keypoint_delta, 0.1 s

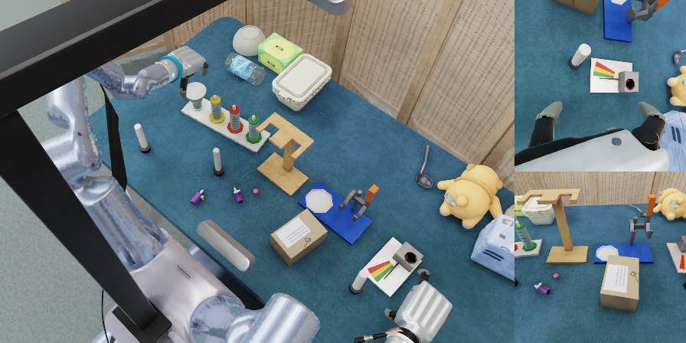R 322 1028 303, -3 87 50, 65 -36 67, 99, tips 5 44 132, 6 159 139, -7 87 84, -25 86 81, -44 91 80. L -185 1083 937, 1 100 -1, 52 0 86, 89, tips -1 42 137, -1 148 145, 11 83 87, 29 84 82, 48 90 80. Camera 1196, 0 86 51, 100 0 0

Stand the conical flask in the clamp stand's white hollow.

L500502499498500496502500504t500500500i500500500
